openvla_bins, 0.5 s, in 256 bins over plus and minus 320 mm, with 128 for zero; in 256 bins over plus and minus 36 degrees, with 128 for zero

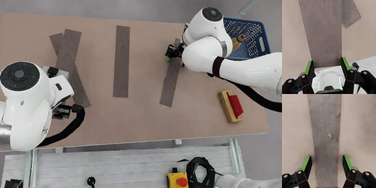R 168 -151 1001, -19 31 93, 94 32 9, 73. L -306 72 720, -20 31 93, 97 16 16, 64. Camera 857, 20 -31 -93

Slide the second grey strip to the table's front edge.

128 129 128 128 128 128 157 128 128 128 128 128 128 71
